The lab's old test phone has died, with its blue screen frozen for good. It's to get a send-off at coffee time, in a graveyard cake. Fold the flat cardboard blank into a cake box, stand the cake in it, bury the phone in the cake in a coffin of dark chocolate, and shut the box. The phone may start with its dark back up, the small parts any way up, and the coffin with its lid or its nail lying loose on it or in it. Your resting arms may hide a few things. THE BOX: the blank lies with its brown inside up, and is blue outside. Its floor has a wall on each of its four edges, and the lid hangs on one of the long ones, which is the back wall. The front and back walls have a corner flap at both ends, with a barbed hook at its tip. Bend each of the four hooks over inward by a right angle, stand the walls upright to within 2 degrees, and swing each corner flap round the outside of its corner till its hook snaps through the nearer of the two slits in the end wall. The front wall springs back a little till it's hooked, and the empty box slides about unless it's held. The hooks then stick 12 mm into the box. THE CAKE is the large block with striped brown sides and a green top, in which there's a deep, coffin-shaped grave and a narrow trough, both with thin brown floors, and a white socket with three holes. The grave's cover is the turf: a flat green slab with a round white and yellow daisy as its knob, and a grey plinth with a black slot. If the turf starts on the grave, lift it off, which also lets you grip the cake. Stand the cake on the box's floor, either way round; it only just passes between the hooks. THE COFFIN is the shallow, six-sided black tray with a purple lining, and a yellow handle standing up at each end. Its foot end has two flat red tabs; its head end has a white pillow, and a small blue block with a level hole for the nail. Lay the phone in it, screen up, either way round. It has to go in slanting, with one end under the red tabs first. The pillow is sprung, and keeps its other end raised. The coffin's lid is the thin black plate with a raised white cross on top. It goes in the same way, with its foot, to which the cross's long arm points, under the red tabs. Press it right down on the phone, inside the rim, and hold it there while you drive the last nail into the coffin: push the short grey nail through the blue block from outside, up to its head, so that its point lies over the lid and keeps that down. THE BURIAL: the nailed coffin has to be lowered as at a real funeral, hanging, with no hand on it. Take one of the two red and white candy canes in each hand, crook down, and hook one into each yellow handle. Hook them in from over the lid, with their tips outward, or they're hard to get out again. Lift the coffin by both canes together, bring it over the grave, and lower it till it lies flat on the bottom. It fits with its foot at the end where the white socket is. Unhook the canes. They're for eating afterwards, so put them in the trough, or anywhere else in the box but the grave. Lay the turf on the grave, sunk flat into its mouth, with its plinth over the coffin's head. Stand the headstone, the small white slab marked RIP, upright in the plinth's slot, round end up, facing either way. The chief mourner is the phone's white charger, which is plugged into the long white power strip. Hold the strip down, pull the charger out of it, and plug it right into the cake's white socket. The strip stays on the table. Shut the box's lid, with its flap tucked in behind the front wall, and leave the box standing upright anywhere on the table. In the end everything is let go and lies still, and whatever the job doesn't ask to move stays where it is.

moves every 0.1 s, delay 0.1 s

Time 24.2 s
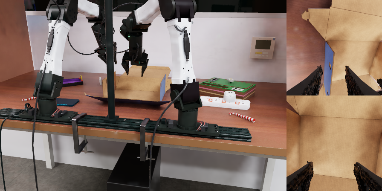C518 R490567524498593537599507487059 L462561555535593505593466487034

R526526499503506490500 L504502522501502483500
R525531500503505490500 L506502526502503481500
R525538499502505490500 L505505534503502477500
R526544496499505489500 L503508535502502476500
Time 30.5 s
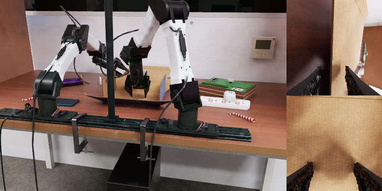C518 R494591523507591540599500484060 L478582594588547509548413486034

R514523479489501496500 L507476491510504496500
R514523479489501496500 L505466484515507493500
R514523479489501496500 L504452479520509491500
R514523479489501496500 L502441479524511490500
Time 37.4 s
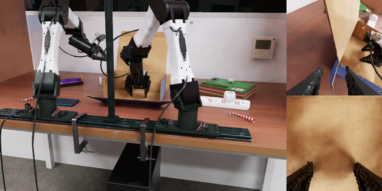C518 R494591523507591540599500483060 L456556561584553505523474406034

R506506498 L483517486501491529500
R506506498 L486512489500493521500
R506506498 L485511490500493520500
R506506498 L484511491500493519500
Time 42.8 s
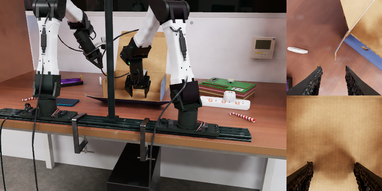C518 R494591523507591540599500483060 L448565555543588520543499410034

R506506498 L505515498499496500500
R506506498 L504514499499496500500
R506506498 L503513498499496500500
R506506498 L502511498498496500500
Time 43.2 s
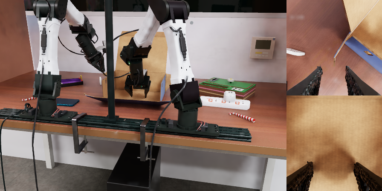C518 R494591523507591540599500483060 L450569555543588522546500411034

R506506498 L502510498498497500500
R506506498 L502509499499497500500
R506506498 L502511500499497500500
R506506498 L501510499498497500500
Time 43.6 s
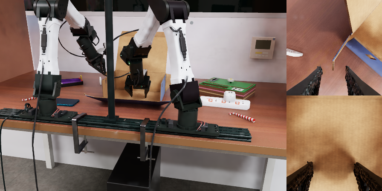C518 R494591523507591540599500483060 L451572555543587523549500413034

R506506498 L500508499
R506506498 L499506499
R506506498 L499506499
R506506498 L499506499
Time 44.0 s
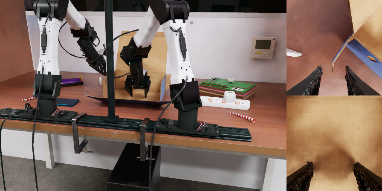C518 R494591523507591540599500483060 L451573555543587524550499413034

R506506498 L499506499
R506506498 L499506499
R506506498 L499505499
R506506498 L500505499
R506506498 L500505499
R506506498 L500505499
R506506498 L500505499
R506506498 L500504499
R506506498 L500504499
R506506498 L500504499
R506506498 L500504499
R506506498 L500504499
R506506498 L500504500
R506506498 L500504500
R506506498 L500503500
R506506498 L500503500
R506506498 L500503500
R506506498 L500503500
R506506498 L500503500
R506506498 L500503500
R506506498 L500503500
R506506498 L500503500
R506506498 L500503500
R506506498 L500503500
R506506498 L500503500
R506506498 L500503500
R506506498 L500502500
R506506498
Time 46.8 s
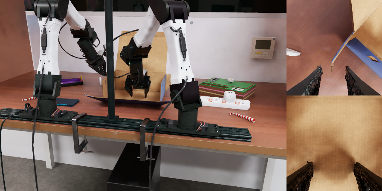C518 R494591523507591540599500483060 L451574555542588523550498414034

R506506498
R506506498 L500500500501500500466
R506506498 L500500500501500500466
R506506498 L500500500500500500489
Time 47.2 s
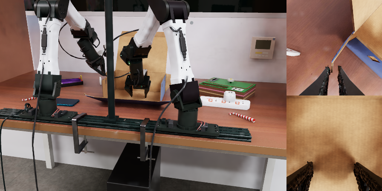C518 R494591523507591540599500483060 L451574555542588523551498414007

R506506498
R506506498
R506506498
R506506498
R506506498
R506506498 L501500499501493501498
R506506498 L501500498501485501498
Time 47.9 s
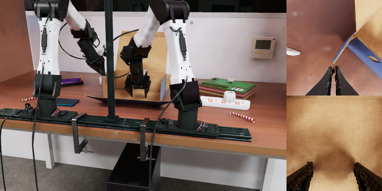C518 R494591523507591540599500483060 L451574555542588524552498415003

R506506498 L501500496500478501498
R506506498 L502500494499475501498
R506506498 L502500494499474501498
R506506498 L501500494499473501498
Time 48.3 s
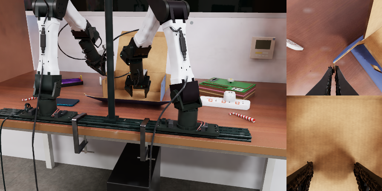C518 R494591523507591540599500483060 L451574555535587534570500429003

R506506498 L501500494499472501498
R506506498 L501500494499472501498
R506506498 L501500494499472500498
R505506497 L500500494499471500498
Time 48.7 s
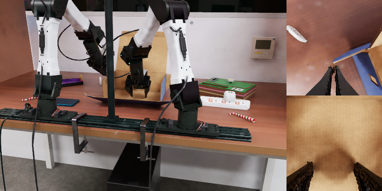C518 R495591523507591540599500483060 L452574555525588541585500447003

R505506497 L500500494499471500498
R505506498 L500500494499471500498
R505506497 L500500494499471500498
R505506497 L500500495500471500498
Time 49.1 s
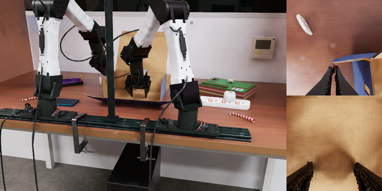C518 R495591523507591540599500483060 L453574555512588546596501472003

R505506497 L501500497500471500498
R505506497 L501499499500470500498
R505506497 L501499501500470499498
R505506497 L502499502501470499498
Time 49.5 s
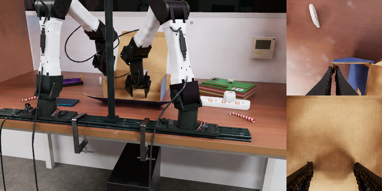C518 R495591523507591540599500483060 L454574553499588547600502499003

R505506497 L502499502501470499498
R505506497 L502499502502470498498
R505506497 L501499502502478498498
R505506497 L500499502502486498498
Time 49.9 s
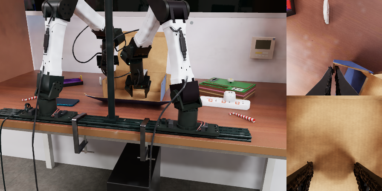C518 R495591523507591540599500483060 L454574553485588545596503527003

R505506497 L499500502501492499498
R505506497 L499500502501494499498
R505506497 L499500502501495499498
R505506497 L499500502501495500498
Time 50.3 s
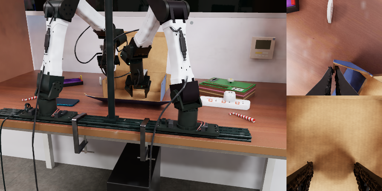C518 R495591523507591540599500483060 L455574553484588545595502530003

R505506497 L499500502500496500498
R505506497 L499500502500496500498
R505506497 L499500502500496500498
R505506497 L499500502500497499498
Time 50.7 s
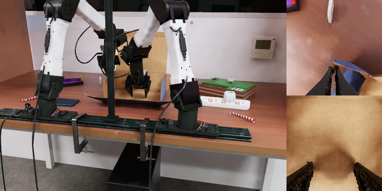C518 R495591523507591540599500483060 L455574553483588545595502532003

R505506497 L499500502500497499498
R505506497 L499500502500497500498
R505506497 L499500502500497500498
R505506497 L499500502500497499518
R505506497 L499500502500497499518
R505506497 L499500501501497500512
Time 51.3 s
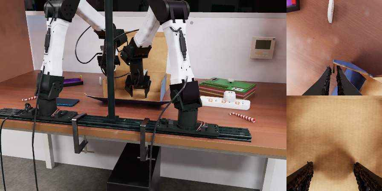C518 R495591523507591540599500483060 L454574553483588544595503532013

R505506497 L499498502
R505506497 L499499502
R505506497 L499499502
R505506497 L499499502
R505506497 L499499502
R505506497 L499499502
R505506497 L499499502
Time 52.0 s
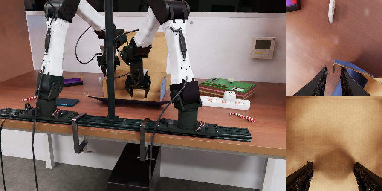C518 R495591523507591540599500483060 L454574553482588544594503533019

R505506497 L499499501
R505506497 L500499502
R505506497 L500498501
R505506497 L500498501
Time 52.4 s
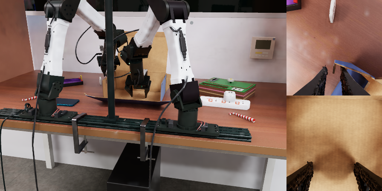C518 R495591523507591540599500483060 L454574553482588544594502534019

R505506497 L500498501
R505506497 L500498501
R505506497 L500498501
R505506497 L500498501
R505506497 L500498502
R505506497 L500488501
R505506497 L501478500
R505506497 L502469500
R505506497 L503463502503500498500
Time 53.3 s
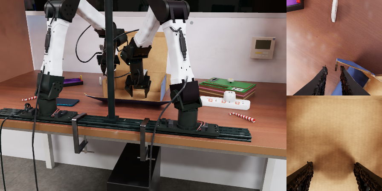C518 R495591523507591540599500483060 L454573552481589542594504534019

R505506497 L502470503503500498500
R505506497 L502476503504500497500
R505506497 L501482502504500497500
R505506497 L500484501504500498500
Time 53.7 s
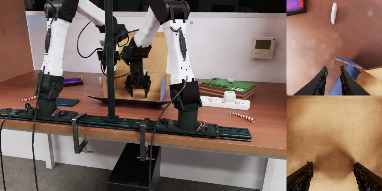C518 R495591523507591540599500483060 L454568553480589541594505534019

R505506497 L500484501504500498500
R505506497 L500484501504500498500
R505506497 L500484501504500498500
R505506497 L500484501504500498500
R505506497 L500485501503500498500
R505506497 L500489501
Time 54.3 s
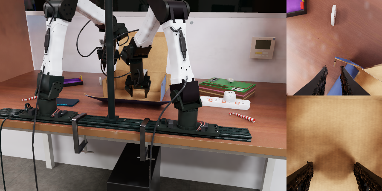C518 R495591523507591540599500483060 L454566553482588543594503534019

R505506497 L500495501
R505506497 L500498500
R505506497
R505506497
R505506497
R505506497
R505506497 L500498500
R505506497 L500498501
R505506497 L500498501
R505506497
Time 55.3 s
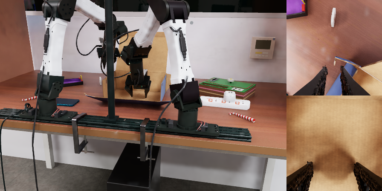C518 R495591523507591540599500483060 L454565553482588544594503534019

R505506497
R505505497
R505506497 L500491499502508499540
R505506498 L501484498503516499540
R505506498 L501483496504523499540
R505506497 L499493492502527501529
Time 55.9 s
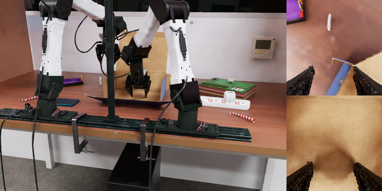C518 R495591523507591540599500483060 L456558553488586550596498527064

R505506497 L498505490499528503517
R505506497 L497512491498529504500
R505506497 L499513491499530504500
R505506497 L500513490499531503500
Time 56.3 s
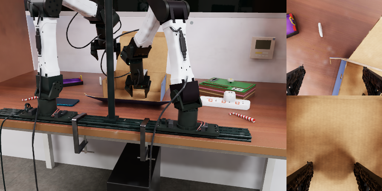C518 R495591523507591540599500483060 L456553552502582557600496502087

R505506497 L501515490500531503500
R505506497 L502517490500531503500
R505506497 L502520489500532503500
R505506497 L503522489500532502500
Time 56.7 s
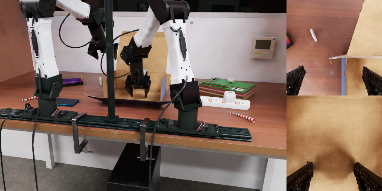C518 R495591523507591540599500483060 L456553551516580558597498476087

R505506497 L504524489501532501500
R505506497 L505525489501532501500
R505506497 L505522489500525501500
R505506497 L505521490499520500500
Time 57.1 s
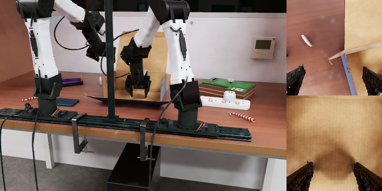C518 R495591523507591540599500483060 L456557550530578555587500452087

R505506497 L504520491499517500500
R505506497 L502521491499515500500
R505506497 L502523491499514500500
R505506497 L502524492499514499500
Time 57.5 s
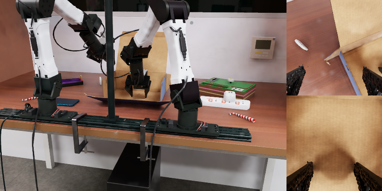C518 R495591523507591540599500483060 L457559549538577552579502439087

R505506497 L501522492498512499500
R505506497 L501521492497509500500
R505506497 L501520493496506500500
R505506497 L500519493496504500500
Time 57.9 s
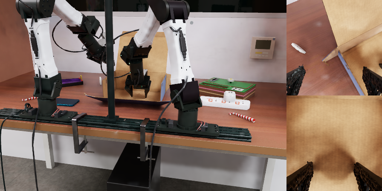C518 R495591523507591540599500483060 L457559549542576550575503433087

R505506497 L500519494496504499500
R505506497 L500519494496503499500
R505506497 L500519494496503500500
R505506497 L499520494495503500500
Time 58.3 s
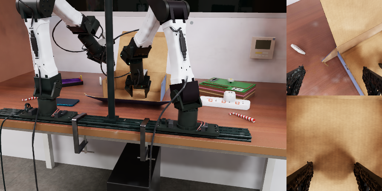C518 R495591523507591540599500483060 L457559549543575550574503433087

R505506497 L499519494495503500500
R505506497 L499519494495503500500
R505506497 L499519494496502500500
R505506497 L499519494495502500500
R505506497 L499520494495502500500
R505506497 L499519494495502500500
R505506497 L500500500500500500500
R505506497
R505506497
R505506497
R505506497 L500502500
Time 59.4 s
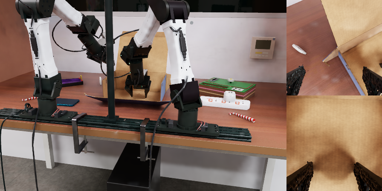C518 R495591523507591540599500483060 L457559549542575551574504433087

R505506497 L500502500
R505506497 L500509498497501499500
R505506497 L500515496496502499500
R505506497 L501522493494503499500
R505506497 L500527492493504499500
R505506497 L499529492493503499500
R505506497 L498531491492503500500
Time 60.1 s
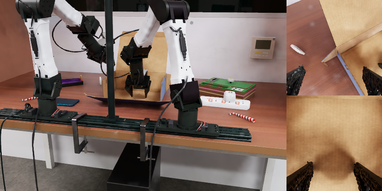C518 R495591523507591540599500483060 L457560549543575550573503432087

R505506497 L499530491492504500500
R505506497 L499527492493503500500
R505506497 L499525492494503500500
R505506497 L499522492495503500500
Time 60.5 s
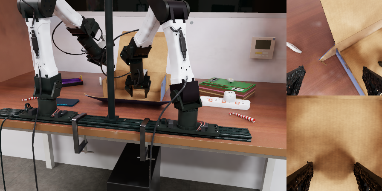C518 R495591523507591540599500483060 L457563548545576547573500431087

R505506497 L499515495497502501500
R505506497 L499508498499501501500
R505506497 L499508498
R505506497 L499509498
R505506497 L499509498
R505506497 L499509498
R505506497 L499509498
R505506497 L499509498
R505506497 L499509498
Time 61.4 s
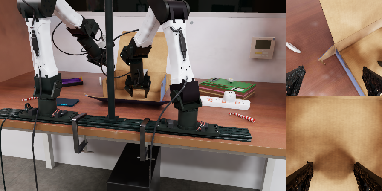C518 R495591523507591540599500483060 L457562548545576547572500431087

R505506497 L498509497
R505506497 L498509497
R505506497 L499507498
R505506497 L499506498
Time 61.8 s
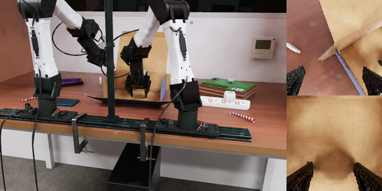C518 R495591523507591540599500483060 L457563548545576547572500431087

R505506497 L499506498
R505506497 L499506498
R505506497 L499506498
R505506497 L499505499
R505506497 L499504499
R505506497 L499504499
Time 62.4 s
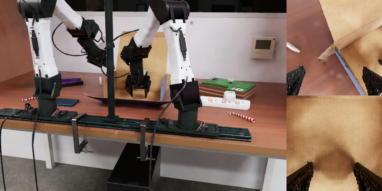C518 R495591523507591540599500483060 L457564547545576546572500431087

R505506497 L499504499
R505506497 L499504499
R505506497 L499504500
R505506497 L499504500
R505506497 L500503500
R505506497 L500503500
R505506497 L500503500
R505506497 L499503500
R505506497 L499503500
R505506497 L500503500
R505506497 L500502500
R505506497
R505506497 L500501500
R505506497 L500500500500499501500
R505506497
R505506497
R505506497
R505506497
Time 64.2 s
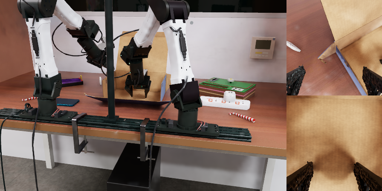C518 R495591523507591540599500483060 L457564548544577547572501431087

R505506497
R505506497
R505506497
R505506497
R505506497
R505506497
R505506497
R505506497
R505506497
R505506497
R505506497 L503504502
R505506497 L505508505
R505506497 L508513507
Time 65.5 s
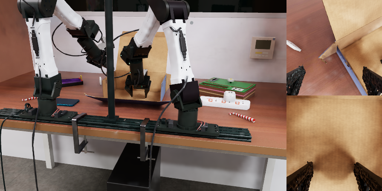C518 R495591523507591540599500483060 L457564548543577547573501432087

R505506497 L509516507
R505506497 L507512504
R505506497 L506510503
R505506497 L506509504
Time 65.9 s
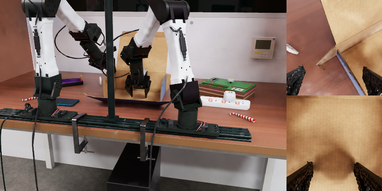C518 R495591523507591540599500483060 L459568550543577547573501432087

R505506497 L507511504
R505506497 L505509502
R505506497 L505508502
R505506497 L505508503
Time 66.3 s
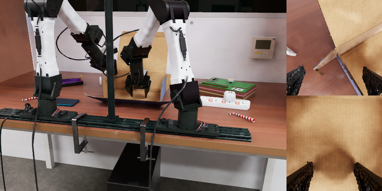C518 R495591523507591540599500483060 L460570551543577547573501432087

R505506497 L506510504500501500500
R505506497 L506510503
R505506497 L505507502
R505506497 L504504500
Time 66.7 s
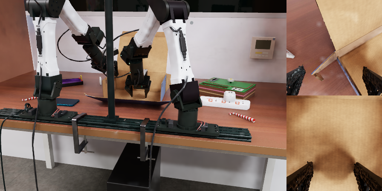C518 R495591523507591540599500483060 L461572552543577547573501431087

R505506497 L503503500
R505506497 L502502501
R505506497 L502502501
R505506497 L502502501
R505506497 L502502501
R505506497 L502503501
R505506497 L502502500
R505506497 L502502500
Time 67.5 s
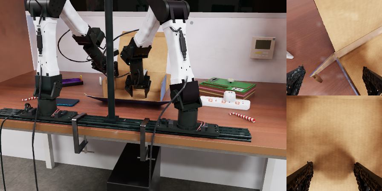C518 R495591523507591540599500483060 L461573553543577547573501431087

R505506497 L502501499
R505506497
R505506497
R505506497
R505506497
R505506497 L505501495500499500500
R505506497 L510501490499498500500
R505506497 L512502486499491500500
R505506497 L511500487499486500500
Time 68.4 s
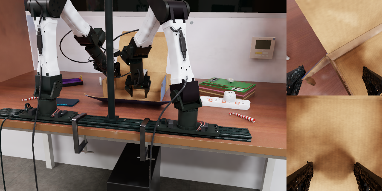C518 R495591523507591540599500483060 L464574551542577547573501432087

R505506497 L509497488499487498500
R505506497 L509493492500485497500
R505506497 L509491496501484497500
R505506497 L509491497501483497500
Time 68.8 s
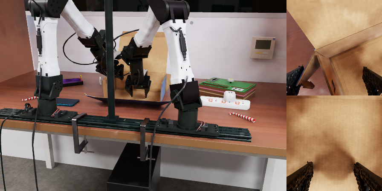C518 R495591523507591540599500483060 L467576548534579551582502442087

R505506497 L508490499502483497500
R505506497 L507490502502482497500
R505506497 L507490505502481497500
R505506497 L505490507502484497500
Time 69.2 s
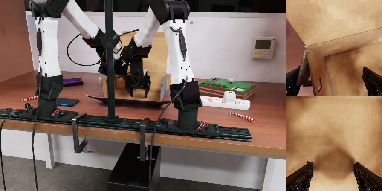C518 R495591523507591540599500483060 L470575546526578557590502457087

R505506497 L503491507502489498500
R505506497 L502491506501494498500
R505506497 L503492505501497499500
R505506497 L503492505
